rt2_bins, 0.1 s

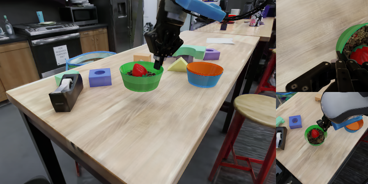R 461 76 98, 6 25 -97, 15 95 26, 2. Camera 158 425 263, 65 -58 -48, -67 -74 -1

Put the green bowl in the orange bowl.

0 125 116 129 128 128 128 255
